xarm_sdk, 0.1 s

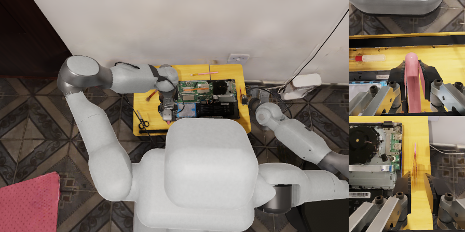R 469 -280 75, 57 6 -82, 9 -100 0, 20. L 324 98 66, -28 -3 -96, -11 99 0, 16. Camera -36 53 1285, 30 1 -95, 5 -100 0
right.set_servo_cartesian([469.5, -279.8, 75.3, -179.7, -34.8, 5.1])
right.set_gripper_position(166)
left.set_servo_cartesian([324.0, 98.2, 66.1, 179.9, -16.1, -173.7])
left.set_gripper_position(135)

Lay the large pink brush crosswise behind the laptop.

right.set_servo_cartesian([469.5, -279.7, 75.3, -179.7, -34.8, 5.1])
right.set_gripper_position(168)
left.set_servo_cartesian([337.7, 94.2, 74.9, 179.9, -16.1, -168.6])
left.set_gripper_position(0)
